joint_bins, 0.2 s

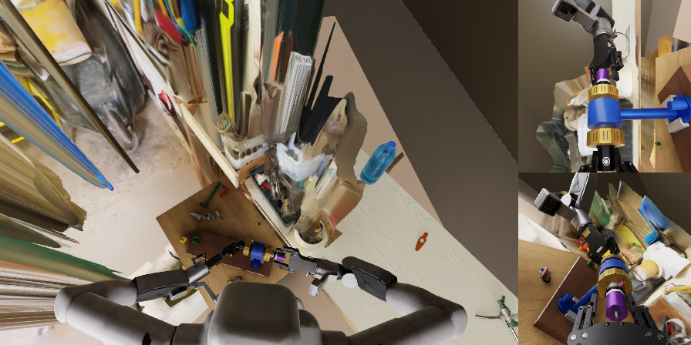R joints 46 65 -103 -98 -11 -47 -23, 286 -56 91, 21 98 -3, 72 -14 68, 44. L joints -45 68 110 -107 41 7 47, 318 86 99, 58 -81 -1, -1 0 -100, 24. Camera 37 12 1202, 47 2 -88, 5 -100 1

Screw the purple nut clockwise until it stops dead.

121 130 138 125 57 170 90 160 128 128 128 128 128 128 128 0
